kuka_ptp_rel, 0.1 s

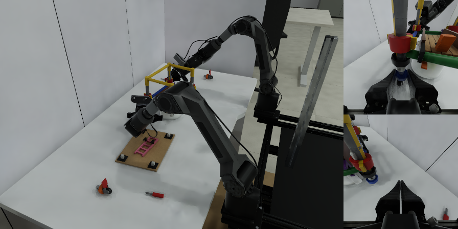R joints -6 113 -60 -84 -43 37, 462 -220 80, 63 61 -49, 75 -63 18, 0. L joints -13 131 -78 81 -57 -41, 441 19 40, 25 -91 -32, -97 -26 0, 28. Camera -31 842 643, 34 -77 -55, -91 -41 0

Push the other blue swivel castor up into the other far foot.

R: PTP_REL {A1 1.00, A2 -0.16, A3 -1.03, A4 2.76, A5 2.43, A6 -1.62}
L: GRIP(17.0)
